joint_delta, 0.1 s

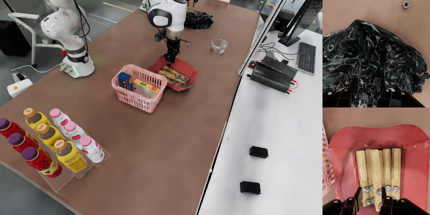R joints -3 15 22 -117 -9 131 -146, 560 -331 167, 1 -1 -100, 15 99 -1, 37. L joints 111 40 -114 -154 46 124 33, 379 499 160, 0 0 -100, -96 -29 0, 44. Camera 847 -1137 852, -22 55 -80, 89 45 6

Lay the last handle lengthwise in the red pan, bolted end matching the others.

R479389512432566461444501
